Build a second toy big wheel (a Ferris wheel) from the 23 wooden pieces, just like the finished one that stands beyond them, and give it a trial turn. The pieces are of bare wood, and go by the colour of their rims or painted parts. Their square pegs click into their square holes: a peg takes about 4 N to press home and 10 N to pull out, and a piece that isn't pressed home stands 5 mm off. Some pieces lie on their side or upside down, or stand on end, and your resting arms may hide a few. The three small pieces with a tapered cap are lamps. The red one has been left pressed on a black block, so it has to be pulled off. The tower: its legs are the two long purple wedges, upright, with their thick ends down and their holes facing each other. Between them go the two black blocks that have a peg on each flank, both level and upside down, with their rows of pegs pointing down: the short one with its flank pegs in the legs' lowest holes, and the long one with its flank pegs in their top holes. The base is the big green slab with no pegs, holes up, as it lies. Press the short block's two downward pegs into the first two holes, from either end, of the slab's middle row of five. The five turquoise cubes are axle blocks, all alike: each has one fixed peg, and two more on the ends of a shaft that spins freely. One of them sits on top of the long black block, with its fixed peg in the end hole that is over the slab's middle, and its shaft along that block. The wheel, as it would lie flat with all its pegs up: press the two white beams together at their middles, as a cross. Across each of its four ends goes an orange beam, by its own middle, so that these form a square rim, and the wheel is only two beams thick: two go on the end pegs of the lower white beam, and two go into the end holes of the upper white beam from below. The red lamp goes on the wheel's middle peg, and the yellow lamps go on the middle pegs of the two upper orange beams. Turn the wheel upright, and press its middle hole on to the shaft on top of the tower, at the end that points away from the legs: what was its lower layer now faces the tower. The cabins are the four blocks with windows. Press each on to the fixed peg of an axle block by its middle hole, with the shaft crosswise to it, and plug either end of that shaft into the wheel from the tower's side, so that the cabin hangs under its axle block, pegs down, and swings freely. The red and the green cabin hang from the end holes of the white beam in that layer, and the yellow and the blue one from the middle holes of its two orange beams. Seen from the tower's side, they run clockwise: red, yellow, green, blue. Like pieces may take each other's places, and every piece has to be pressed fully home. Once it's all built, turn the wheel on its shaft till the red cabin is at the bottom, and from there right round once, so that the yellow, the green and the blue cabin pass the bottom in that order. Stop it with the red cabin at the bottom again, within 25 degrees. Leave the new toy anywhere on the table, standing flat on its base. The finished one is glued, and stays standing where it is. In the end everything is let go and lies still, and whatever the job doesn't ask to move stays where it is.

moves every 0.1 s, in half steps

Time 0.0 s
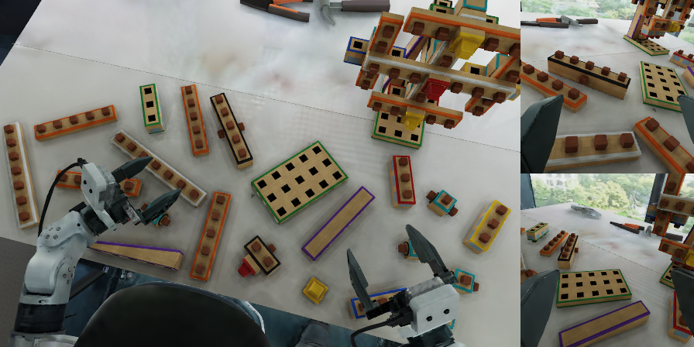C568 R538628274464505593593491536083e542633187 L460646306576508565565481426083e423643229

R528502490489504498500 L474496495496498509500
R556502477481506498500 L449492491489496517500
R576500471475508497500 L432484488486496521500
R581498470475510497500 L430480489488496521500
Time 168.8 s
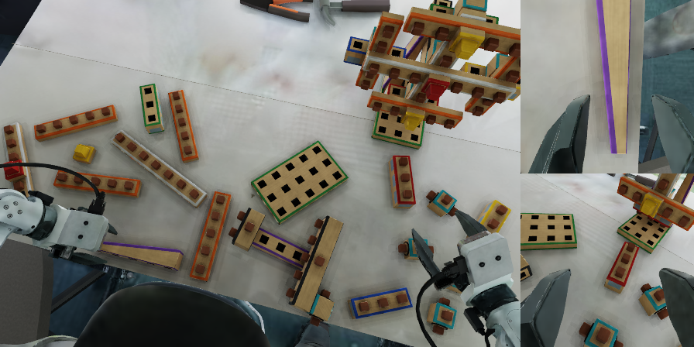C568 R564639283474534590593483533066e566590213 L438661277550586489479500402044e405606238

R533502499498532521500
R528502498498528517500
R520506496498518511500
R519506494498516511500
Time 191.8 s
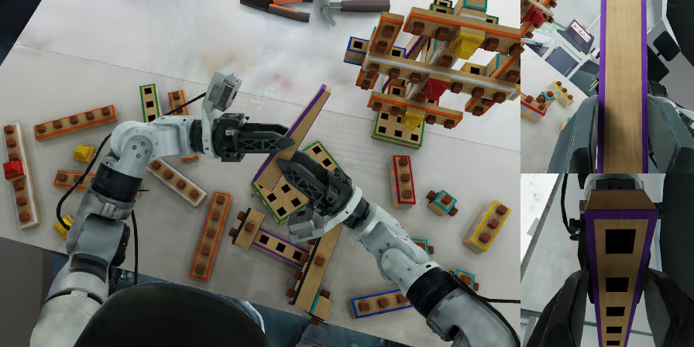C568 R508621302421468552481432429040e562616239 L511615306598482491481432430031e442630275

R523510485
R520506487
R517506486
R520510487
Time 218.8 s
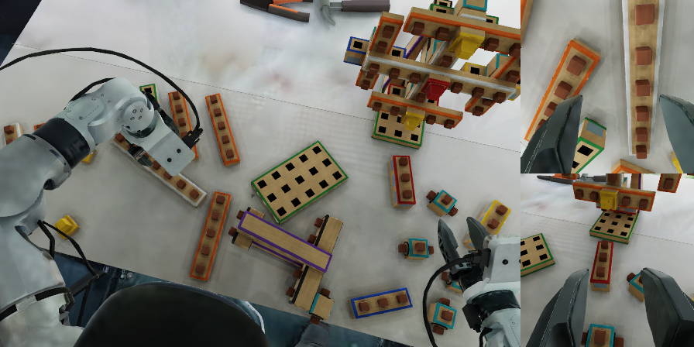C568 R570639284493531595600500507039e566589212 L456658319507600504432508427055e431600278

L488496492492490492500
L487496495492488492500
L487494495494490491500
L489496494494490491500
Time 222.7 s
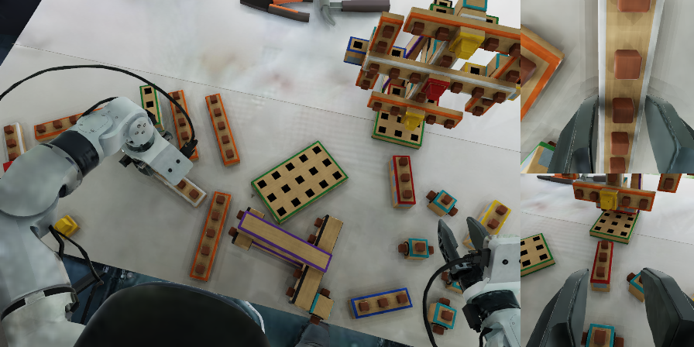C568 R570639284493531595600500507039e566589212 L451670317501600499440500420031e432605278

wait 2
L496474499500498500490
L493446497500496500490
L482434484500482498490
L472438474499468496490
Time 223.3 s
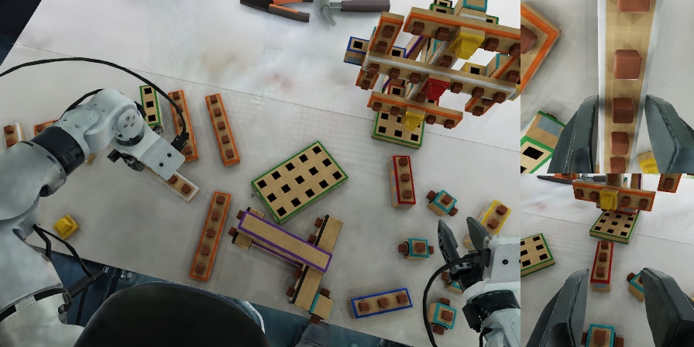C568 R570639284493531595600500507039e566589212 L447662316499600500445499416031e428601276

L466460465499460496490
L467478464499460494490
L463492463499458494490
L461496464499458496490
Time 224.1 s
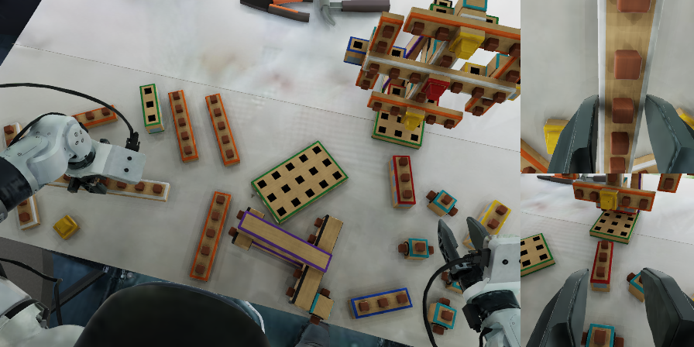C568 R570639284493531595600500507039e566589212 L432661306500600499488499401031e417596265

L496522493502490498490
L499522494500494498490
L499518496499494496490
L502516498
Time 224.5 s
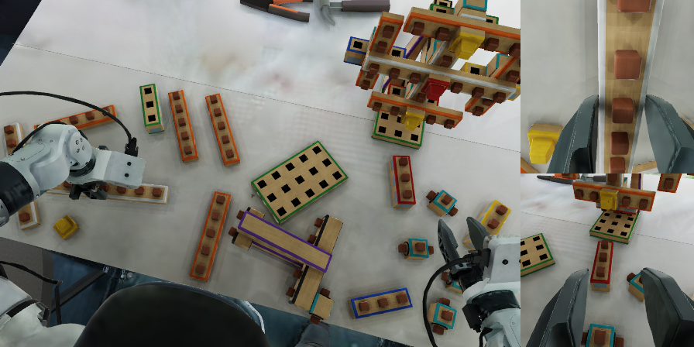C568 R570639284493531595600500507039e566589212 L430665305500600499492499400031e417597265

L502516500
L504514499502498498490
L502514500
L502508498500496498490
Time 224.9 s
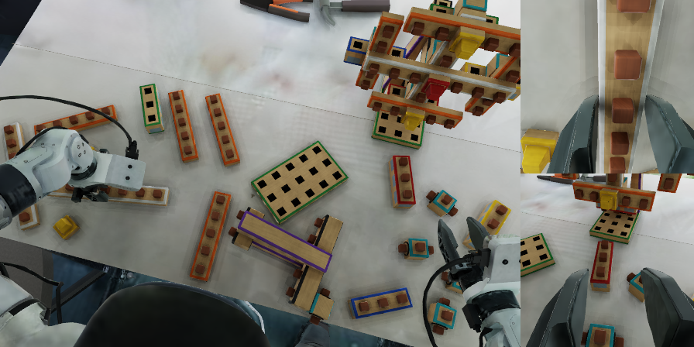C568 R570639284493531595600500507039e566589212 L430667304501600499493500400031e417598266

L503504497
hold
hold
L504500499
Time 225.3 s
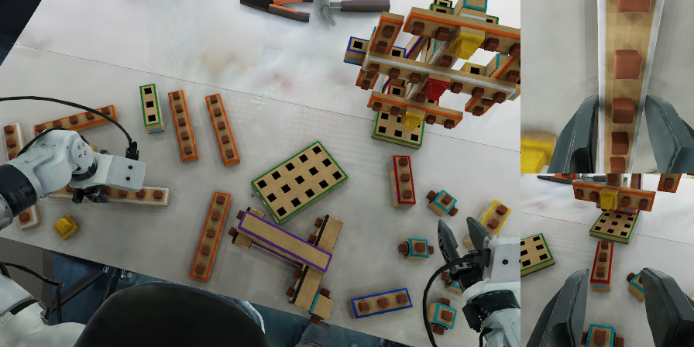C568 R570639284493531595600500507039e566589212 L430668304501600499494499400031e417598266

hold
hold
hold
hold
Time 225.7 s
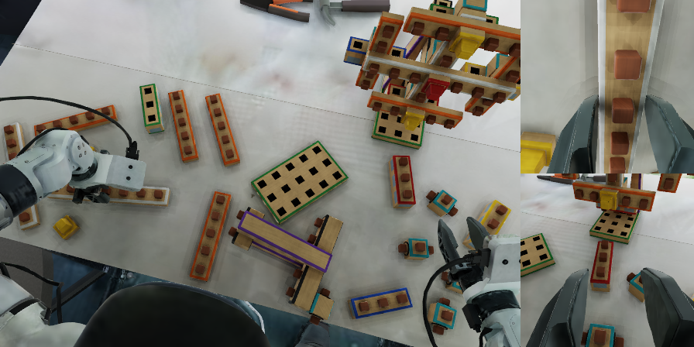C568 R570639284493531595600500507039e566589212 L430668304501600499494499400031e417599266

hold
hold
L500506502
L500510502
L500512502
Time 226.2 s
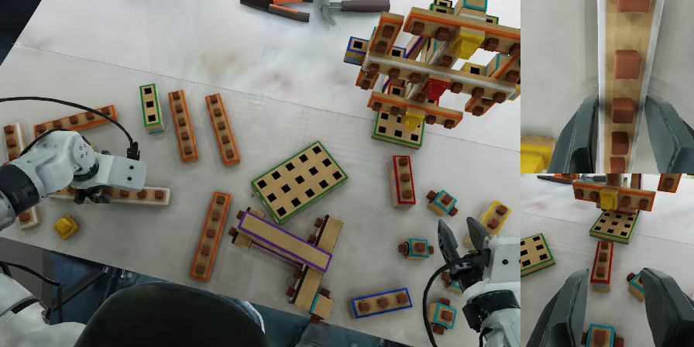C568 R570639284493531595600500507039e566589212 L431669304501600499495499400031e417599266

L500510502
L500506500
hold
hold
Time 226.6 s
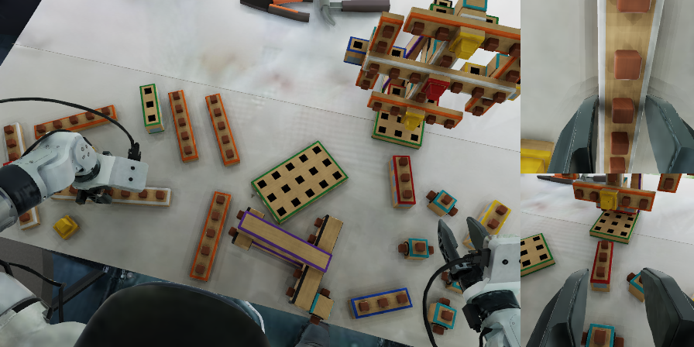C568 R570639284493531595600500507039e566589212 L431670304501600499495499400031e417600267

hold
L500502500500500500525
L500502500500500500525
L498502498500500500521
hold
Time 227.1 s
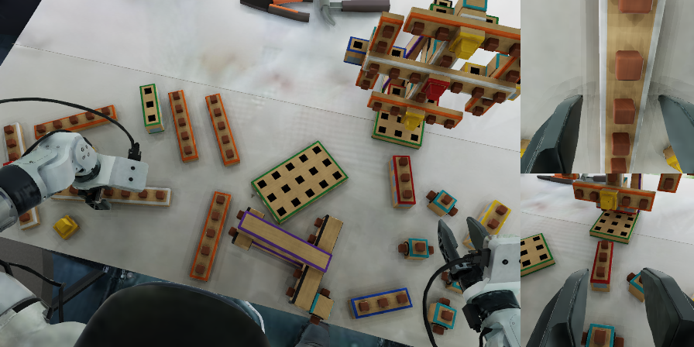C568 R570639284493531595600500507039e566589212 L431670305502600499494499400055e417600267

hold
hold
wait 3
L500488500
L500476500
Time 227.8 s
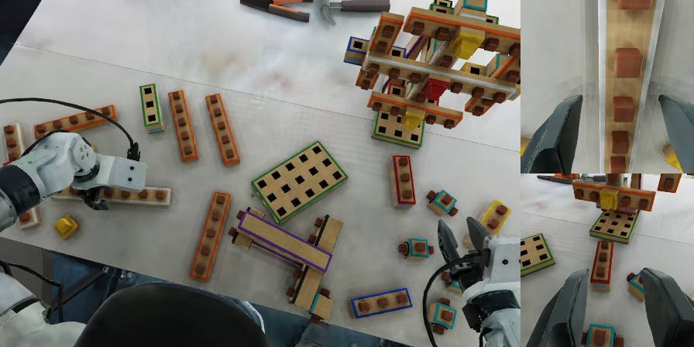C568 R570639284493531595600500507039e566589212 L430669305502600499495500400055e417599266

L502452500
L502436502
L502454502
L502480502
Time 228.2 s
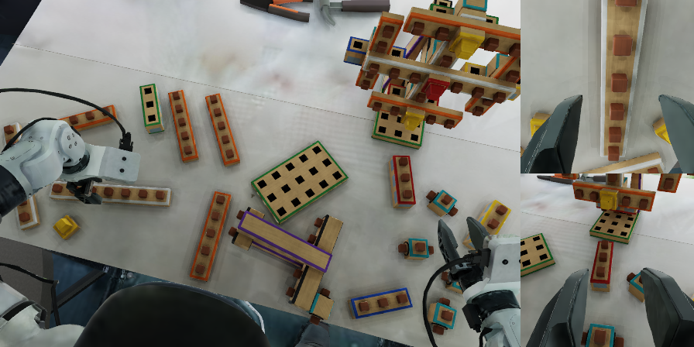C568 R570639284493531595600500507039e566589212 L430661304502600499495499400055e416596264

L502496502
L503496503
L503496503
L503496503
L503496503
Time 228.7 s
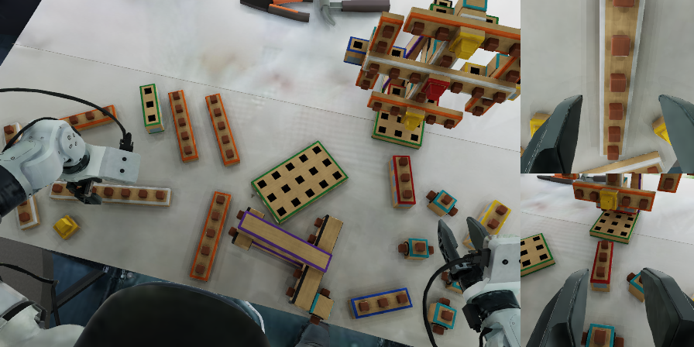C568 R570639284493531595600500507039e566589212 L430661304502600499495499400055e416596264

L502498502
hold
hold
L500498502e500500500
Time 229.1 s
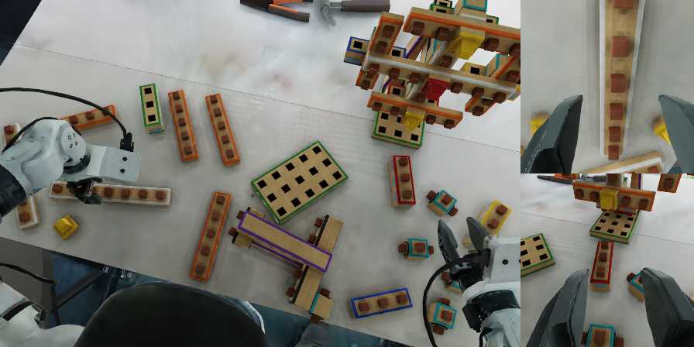C568 R570639284493531595600500507039e566589212 L431661304502600499495499400055e416596264

L502496502e500502500
L506492501498502498500e498506498
L508488500e496510499
L509482502500504498500e495512497
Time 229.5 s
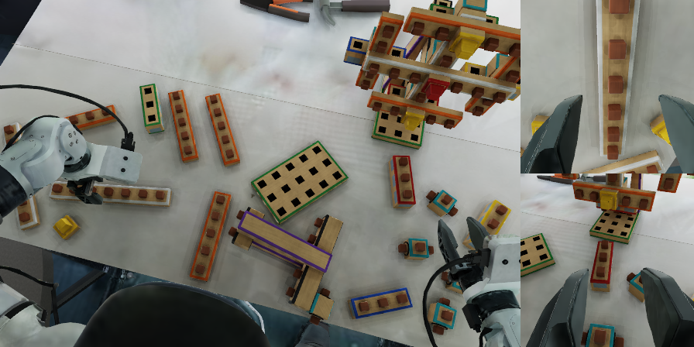C568 R570639284493531595600500507039e566589212 L431660304502600497493498400055e415597264

L508476507e495512495
L505472505e492514493
L501468506e492512492
L497464507504498501500e492510492
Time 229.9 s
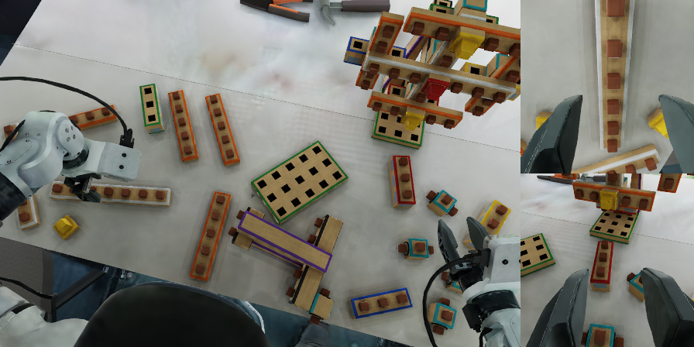C568 R570639284493531595600500507039e566589212 L432656304503600497492497400055e414600262

L495464507504498501500e494508491
L493468506504496501500e494508491
L493474504504496501500e494506493
L495482503e497502495
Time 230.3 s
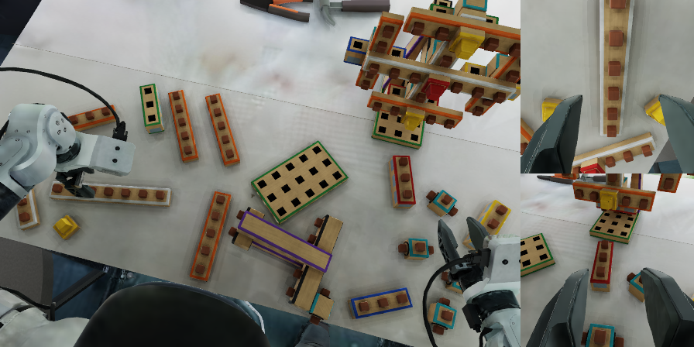C568 R570639284493531595600500507039e566589212 L431652304502600498495498400055e413601261

L498490502e497500497
L498496500
hold
hold
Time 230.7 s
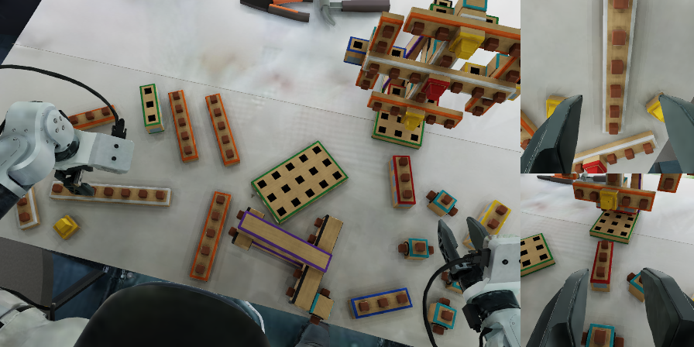C568 R570639284493531595600500507039e566589212 L431651305502600499495499400055e413601261

hold
L489494517510486500500
L479488535520474498500
L474486549528464498500
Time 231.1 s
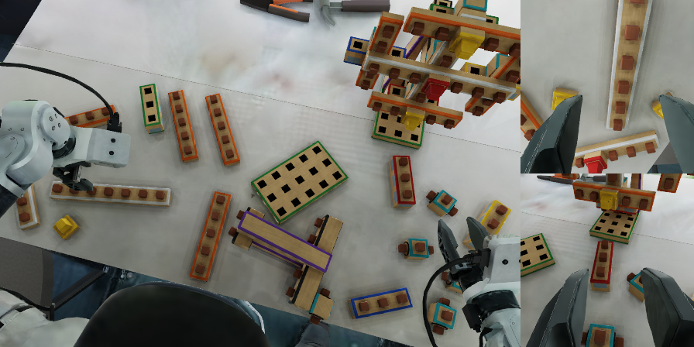C568 R570639284493531595600500507039e566589212 L429650308502600506503506400055e413601261

L470484550528460496500
L472484551528460496500
L472486551528460496500
L475486553528460496500
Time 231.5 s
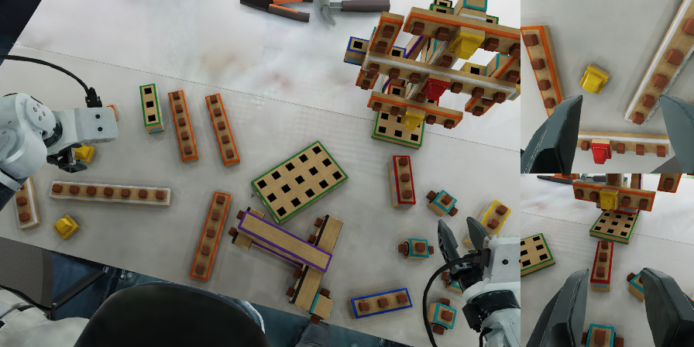C568 R570639284493531595600500507039e566589212 L424648316500598521524520405055e414601262

L475484553528460496500
L475482553528460496500
L472482551530460495500
L470482552530460495500
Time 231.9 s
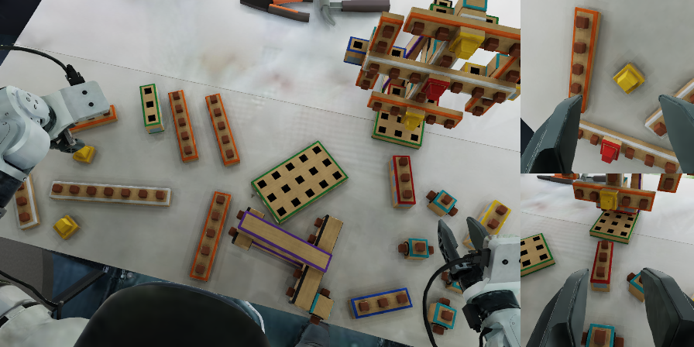C568 R570639284493531595600500507039e566589212 L419645326495592538548536420055e416604265

L470480552528462498500
L470482550528462498500
L468480550529460500500
L466480551528460498500
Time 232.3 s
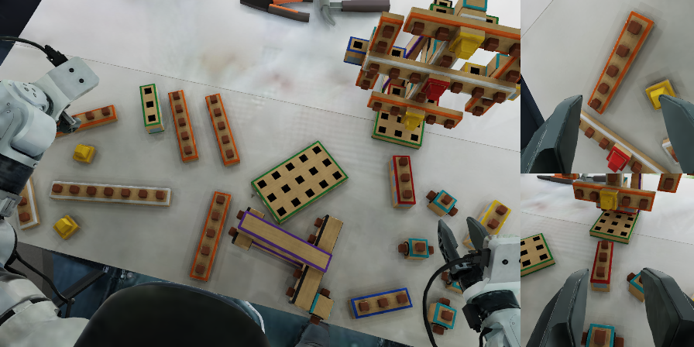C568 R570639284493531595600500507039e566589212 L415643334487586549564545437055e418606268

L466478551529460500500
L463480545530460497500
L464482539528460498500
L465488526529462494500
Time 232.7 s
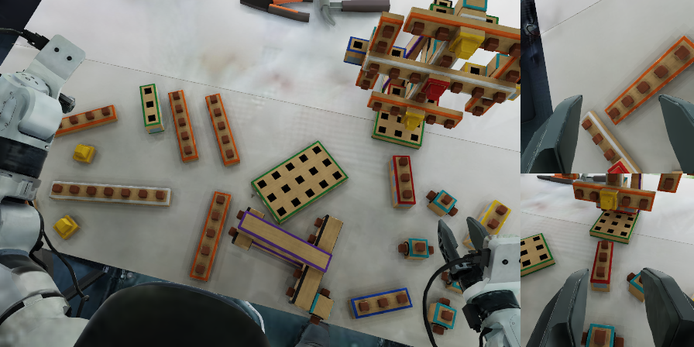C568 R570639284493531595600500507039e566589212 L409640343475576560578552466055e423610272

L466494514529462492500
L468504493530466487500
L475508479531470481500
L480510464532474477500
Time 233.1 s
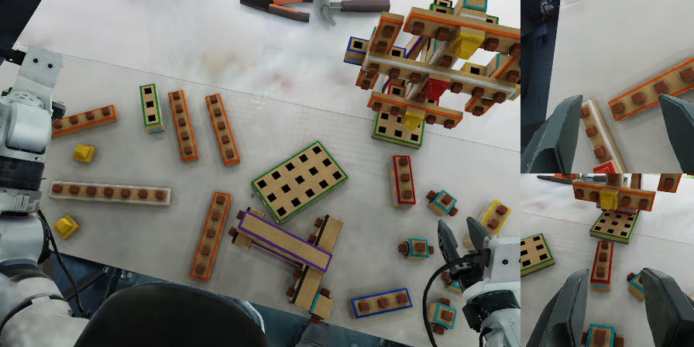C568 R570639284493531595600500507039e566589212 L402644339467570563587549492055e421617269

L482508457535474474500
L482508449535476474500
L480502447537478473500e480560429
L486490466529486483500e486536448
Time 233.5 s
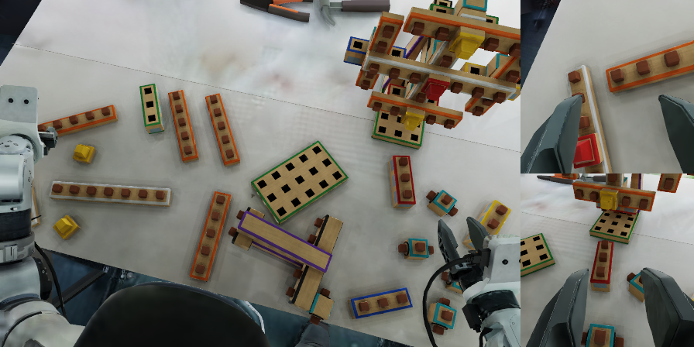C568 R570639284493531595600500507039e566589212 L397650328466565568593535513055e418629257

L491494467529488481500
L490506457528486479500
L489508461523488485500
L486498466526488486500
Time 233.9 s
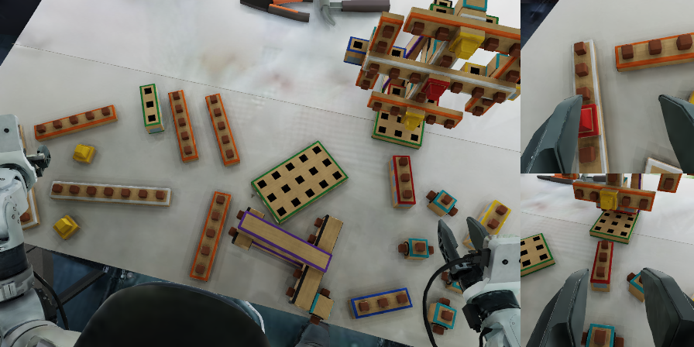C568 R570639284493531595600500507039e566589212 L394653320467560573594521526055e418637247

L486502466524488487500
L487510460521488485500
L494496481515494493500
L498496484513496495500
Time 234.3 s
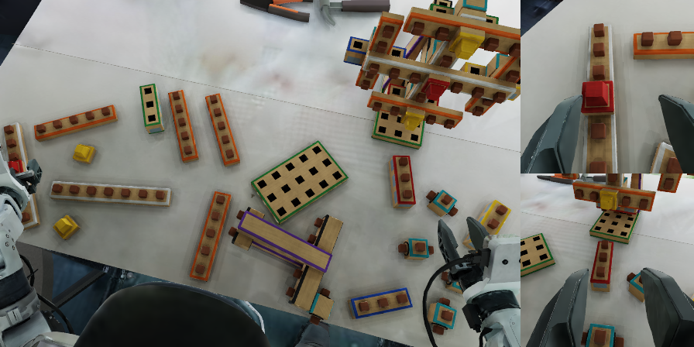C568 R570639284493531595600500507039e566589212 L390656313465555575593510536055e421641240

L500502484511498493500
L500506482511498493500
L501502487509498494500
L504502491509498496500
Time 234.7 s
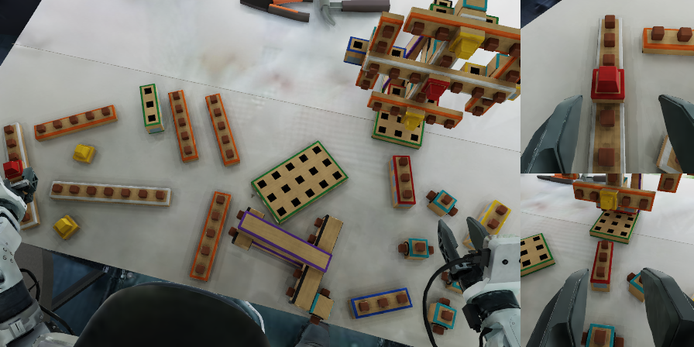C568 R570639284493531595600500507039e566589212 L388657310464553577591504541055e423643237

L504502491507500496500
L504502491507500496500
L504502491507500496500
L507502492505502497500
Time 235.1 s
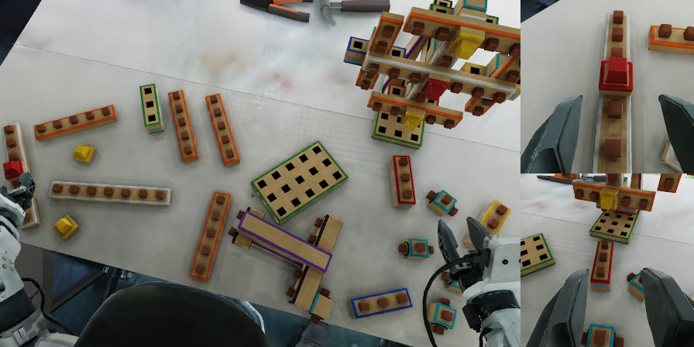C568 R570639284493531595600500507039e566589212 L387658307463552577590499544055e424644235

L510498498
L511496502
L513498503
L511500504
L511500504
L511500504
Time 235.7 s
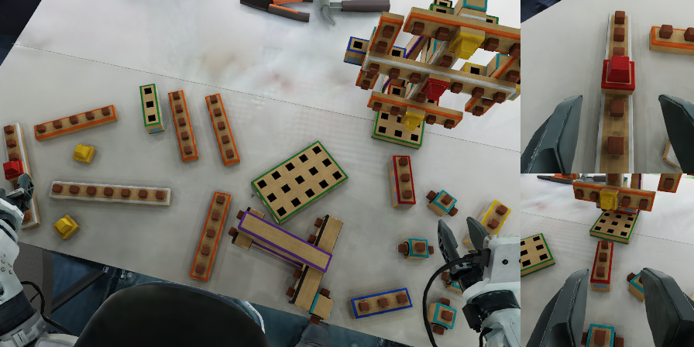C568 R570639284493531595600500507039e566589212 L387658307463551578590498543055e424644234

L511500504
L509500502
L504500501
hold
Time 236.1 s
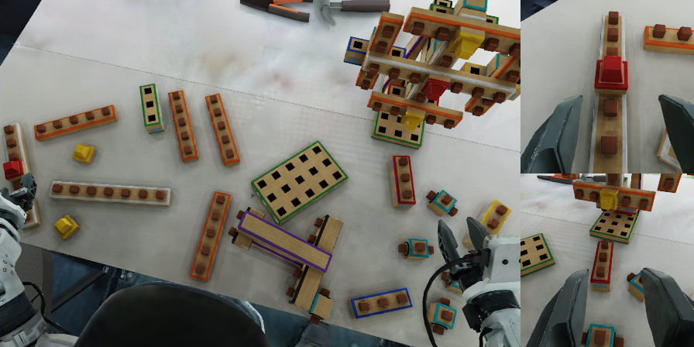C568 R570639284493531595600500507039e566589212 L389658307465551579591499542055e424644234

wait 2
L488510513
L481520525500504500500
L474524528
L475518524500504502500
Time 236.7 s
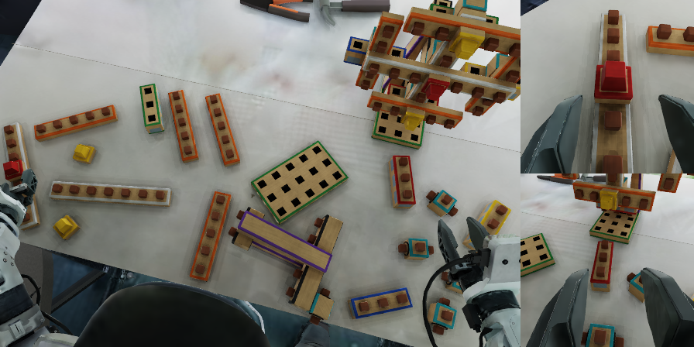C568 R570639284493531595600500507039e566589212 L386661311467551580592497540055e423643236

L482514520
L485510518
L489506517
L489506515
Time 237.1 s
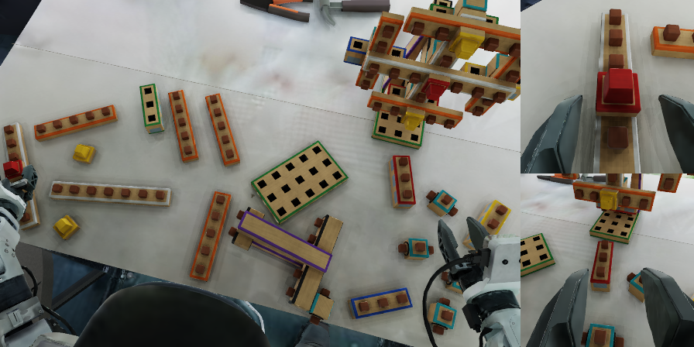C568 R570639284493531595600500507039e566589212 L385664314468551580592497539055e422643239

L489504515
L487504515
L488502513
L492500508
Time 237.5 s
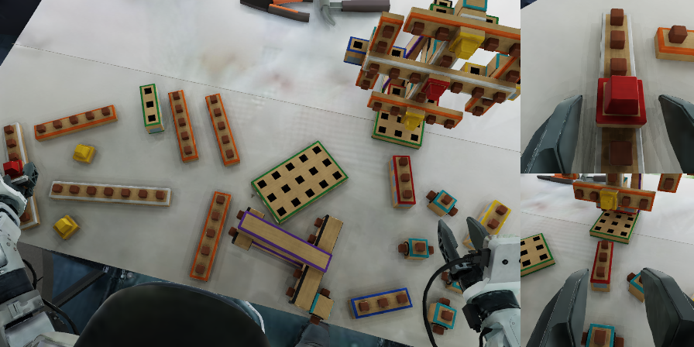C568 R570639284493531595600500507039e566589212 L383665316468551580592497539055e422642241

L495496503
L495494503501500504460
L497492503501500504460
L497492503501500504460
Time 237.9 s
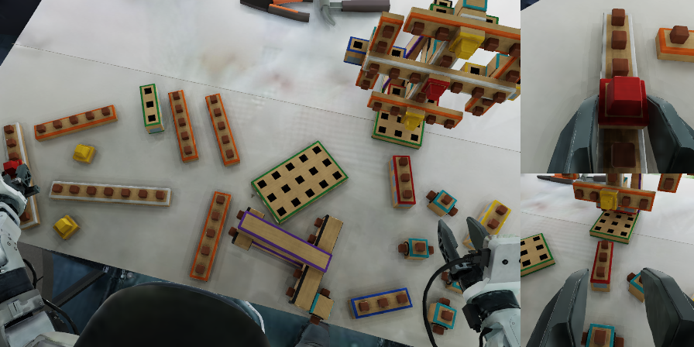C568 R570639284493531595600500507039e566589212 L383665316467551580592498539031e422642241

L498494502500500502470
L498494502500500502470
L498496502500500502470
L498496502
hold
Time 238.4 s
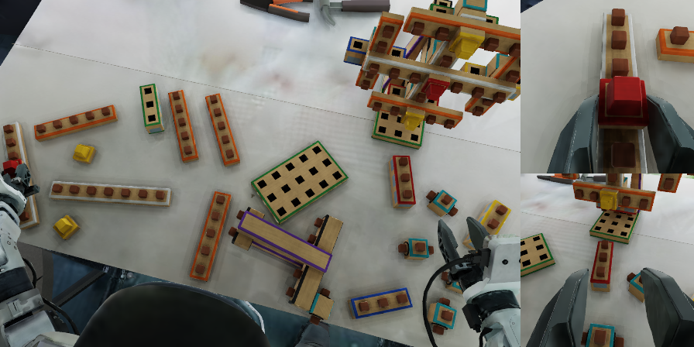C568 R570639284493531595600500507039e566589212 L383665316467551580592498539031e422642241

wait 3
L508472498500502500490
L516448497502504502490
L541442489503512503490
L560454483505516503490
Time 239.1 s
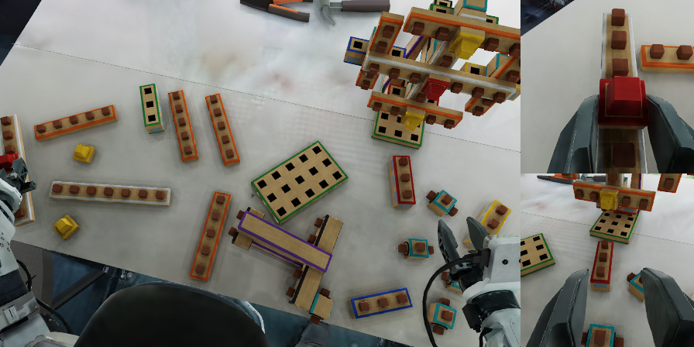C568 R570639284493531595600500507039e566589212 L387657316469549582594501534031e421641239

L572460482505518505490
L576466483505520503490
L578470481505520505490
L577474479505520505490
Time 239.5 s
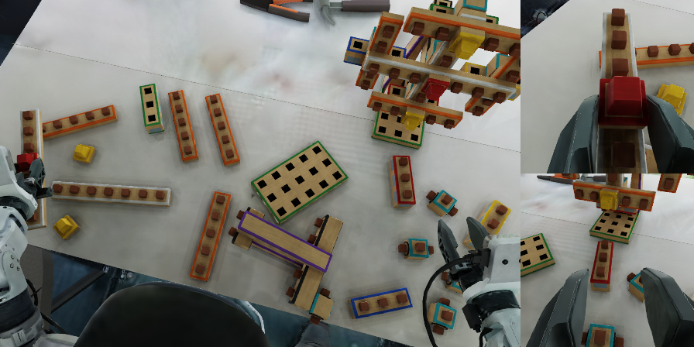C568 R570639284493531595600500507039e566589212 L400650313478544587597504522031e422643234

L581486478505522505490
L584496479505522505490
L584504479505522505490
L582506482506522507490
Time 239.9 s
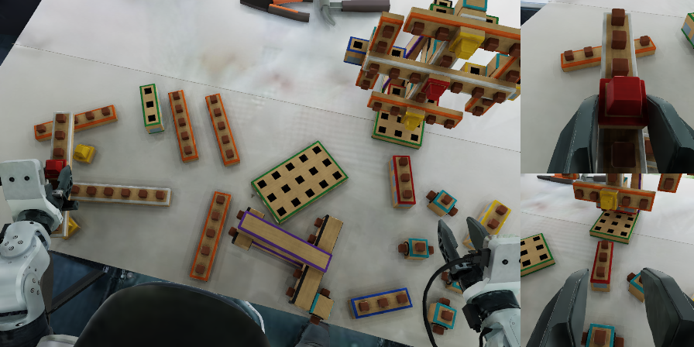C568 R570639284493531595600500507039e566589212 L415649309489541591599508509031e425645228

L574512484506520507490
L562516486505516505490
L551514489505512503490
L533510491502508502490
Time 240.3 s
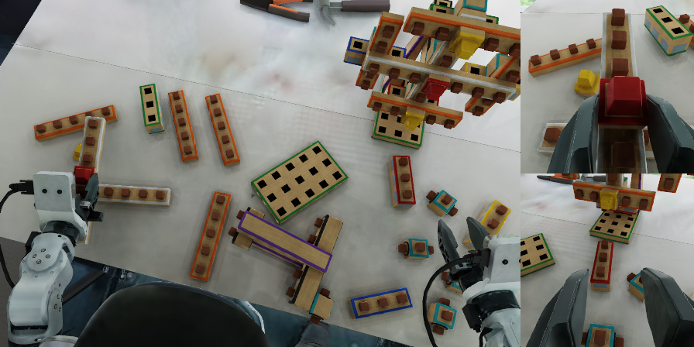C568 R570639284493531595600500507039e566589212 L425650307497537593599512499031e428645222

L525516492500506500490
L517522492
L515524493500502500490
L511524493
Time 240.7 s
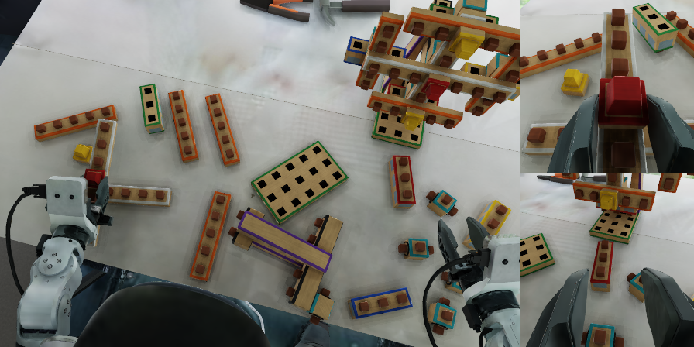C568 R570639284493531595600500507039e566589212 L429652307499536593599513496031e429645220

L509522494500502500490
L509522494
L508524492
L508522492498500498490
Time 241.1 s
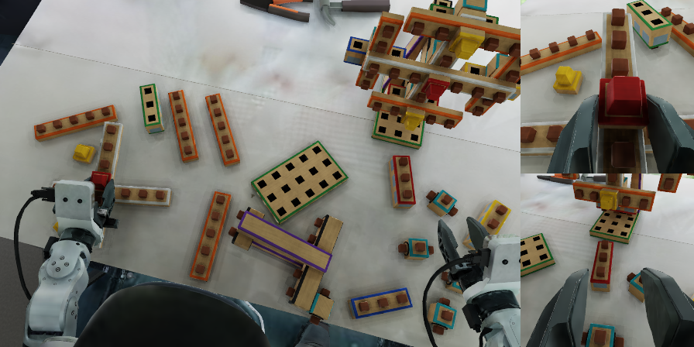C568 R570639284493531595600500507039e566589212 L430654306500535594599514494031e429645219

L505516493e498496490
L501512494e497496495
L499510496
L499510496
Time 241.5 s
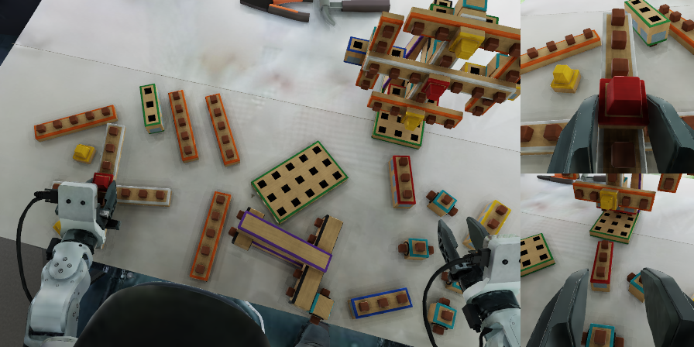C568 R570639284493531595600500507039e566589212 L431655306500535594599515494031e429645218

L499510494
L499508496
L499506496
L500506498
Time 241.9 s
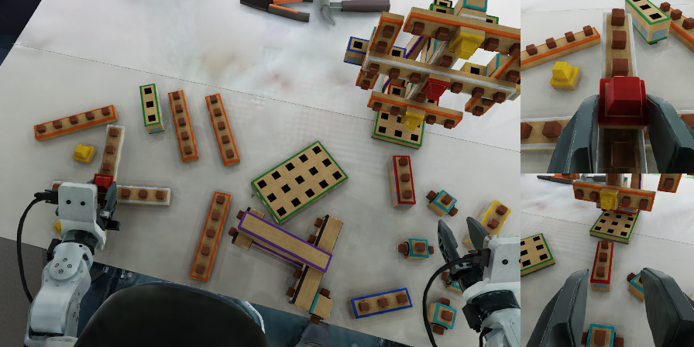C568 R570639284493531595600500507039e566589212 L431656306500536593599514494031e429645218

L500504498
L500504498
hold
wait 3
L499502496500500498490
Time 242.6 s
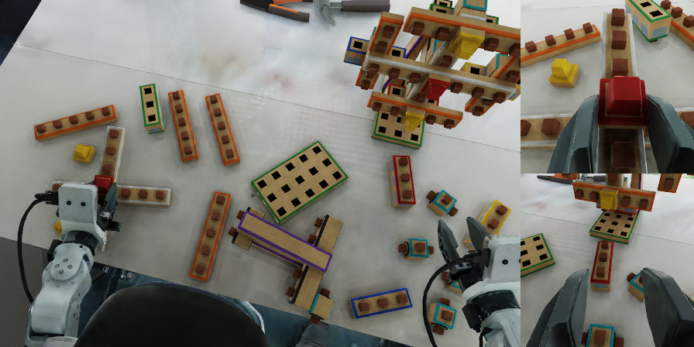C568 R570639284493531595600500507039e566589212 L431656305500536593599514495031e429645217

L498502492497500497490
L499502494
hold
L500502500
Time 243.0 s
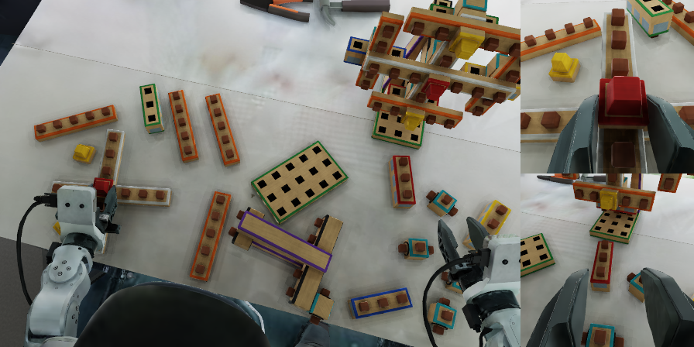C568 R570639284493531595600500507039e566589212 L430657305500538593599512495031e429644217

L498508500
L498512500
L498512500
L498508502
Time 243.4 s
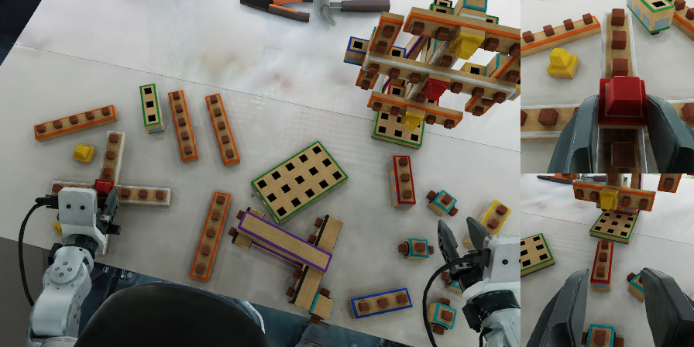C568 R570639284493531595600500507039e566589212 L430659305500537593599512495031e430645216

L497506505
L495506505
L493504508
L493502506
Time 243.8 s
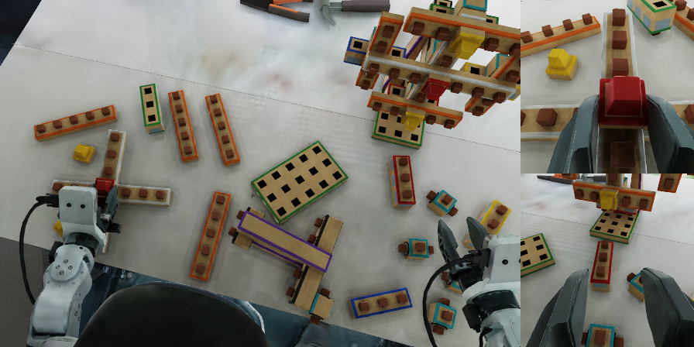C568 R570639284493531595600500507039e566589212 L430659306501537593599511495031e430645217

L493502504
L493504504490498492490
L491504504480498484490
L492506502473500479490
